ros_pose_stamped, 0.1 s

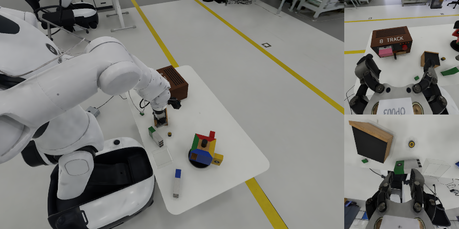R 421 -45 131, -1 6 -100, 12 -99 -6, 47. L 399 239 220, 95 -10 -29, -10 -99 0, 120. Camera 281 -559 865, 24 57 -78, 92 -39 0
right_pose: {position: {x: 0.4214, y: -0.0449, z: 0.1307}, orientation: {x: -0.998, y: -0.061, z: 0.002, w: 0.031}}
right_gripper: {position: 0.0470}
left_pose: {position: {x: 0.3993, y: 0.2394, z: 0.2203}, orientation: {x: 0.803, y: -0.040, z: 0.594, w: 0.031}}
left_gripper: {position: 0.1202}

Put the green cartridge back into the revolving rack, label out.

right_pose: {position: {x: 0.4153, y: -0.0348, z: 0.1316}, orientation: {x: -0.998, y: 0.062, z: -0.005, w: -0.009}}
right_gripper: {position: 0.0476}
